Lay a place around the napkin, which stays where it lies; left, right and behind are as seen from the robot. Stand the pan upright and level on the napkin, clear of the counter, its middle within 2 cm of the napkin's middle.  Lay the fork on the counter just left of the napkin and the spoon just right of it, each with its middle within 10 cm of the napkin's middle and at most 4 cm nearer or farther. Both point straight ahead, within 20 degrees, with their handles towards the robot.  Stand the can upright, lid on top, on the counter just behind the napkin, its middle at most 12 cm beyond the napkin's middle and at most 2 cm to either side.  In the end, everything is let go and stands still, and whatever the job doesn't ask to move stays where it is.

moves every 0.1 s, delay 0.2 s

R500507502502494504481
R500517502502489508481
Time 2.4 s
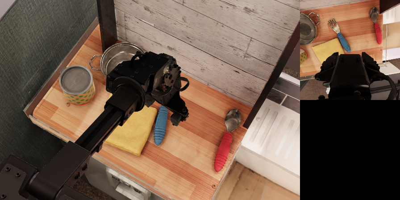C566 R504681329511599502422508562050

R500528505503482513490
R502537505502476517500
R503538502500480516500
R504534501498484513500
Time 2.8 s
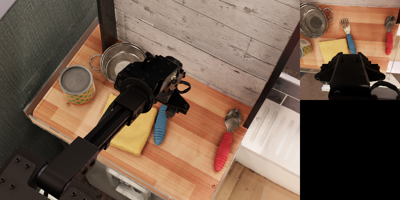C566 R501686332496599509409493540031

R504525501498489509500
R503519500498493507500
R501513498498496505500
R502510497498499503500
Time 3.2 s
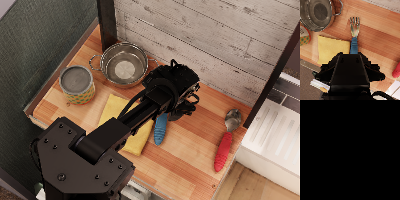C566 R502696334480598508404479518031

R502506496
R502504496
R502504496
R501504497
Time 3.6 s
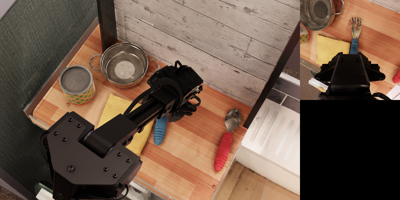C566 R502699334476597507404475514031

R501504497
R501502498
R501501498
hold
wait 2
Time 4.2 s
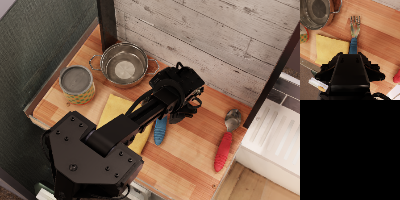C566 R502699334475597506404474515031

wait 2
R500507499
R499513497
R499515497
R500514499
R500512500
R500510500
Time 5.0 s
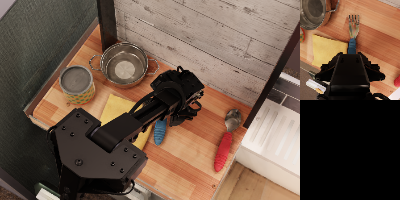C566 R503703334475597506404474514031

R500507500
R500506499
R500503500500501499469
R500502500500500499469
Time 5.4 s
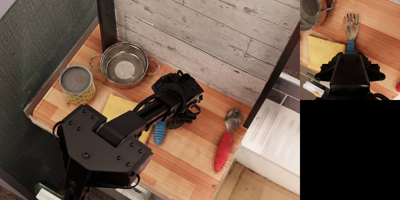C566 R503707333475597505404474515031

R501502500500500499480
R500501500500500500480
R500501500501500500480
R501493500
R502485500
R503483499
R504482499
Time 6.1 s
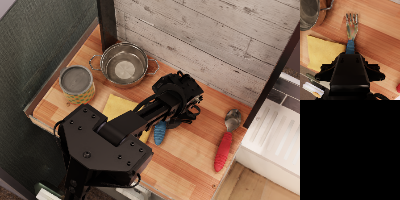C566 R502707333474597505405474515020

R504486500
R503489500
R503492500
R502494501
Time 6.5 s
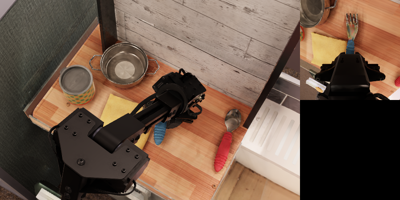C566 R503703332473596505405473514020

R502495501
R501495500
R501495500
R502496500
R502497500
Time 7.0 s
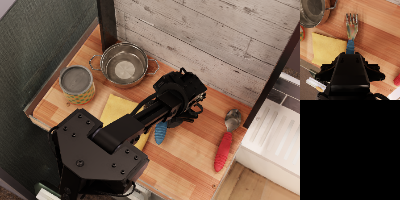C566 R503702332473596505405473514020

R501498500
hold
hold
hold
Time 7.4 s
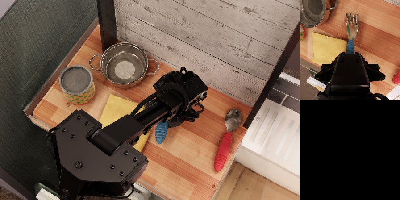C566 R503701332474596505405473514020

hold
R505501494499502499490
R511501490500504499490
R520503479500509499490
R528504471500512498490
R528506471499511498490
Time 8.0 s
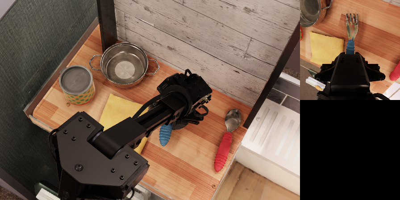C566 R506701330475597506405474518020

R525506475500510498490
R514509485501506498490
R506512492
R501513497
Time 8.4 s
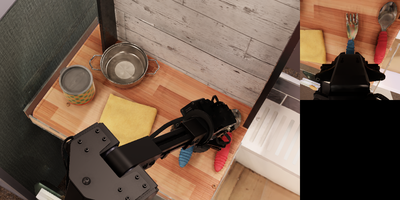C566 R516702320479597509408477533020

R499513499
R497513499
R498510499
R498507499499500501514
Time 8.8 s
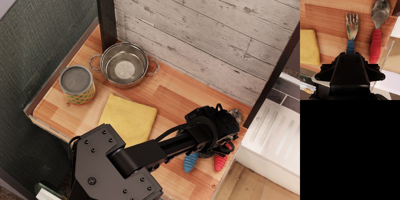C566 R518705319481598510408478533020

R498505499499500501511
R498504500500500500509
R498504500
R498504500
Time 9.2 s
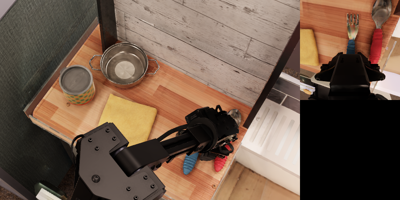C566 R518706318480598509408478533030

R498503500
R499502500
hold
hold
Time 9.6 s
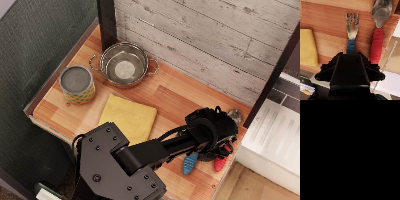C566 R518707318481598509408479534030

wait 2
R502492500
R503483499
R507467499
R510455498
R519460503499500493500
R522471507497500488500
